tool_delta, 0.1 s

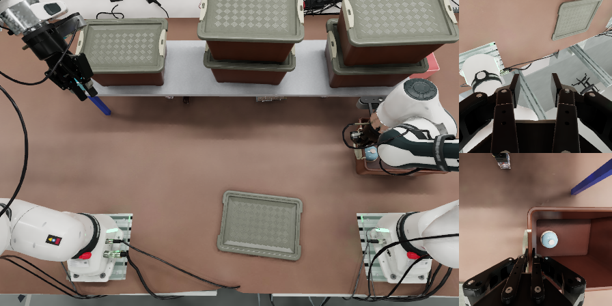R 445 918 343, 5 100 -1, 100 -5 -4, 12. L -392 625 381, 39 74 -54, 88 -47 -1, 40. Camera 1036, -2 95 32, 100 3 0

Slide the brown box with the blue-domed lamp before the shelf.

R501499497500500500488 L500500500500500500499
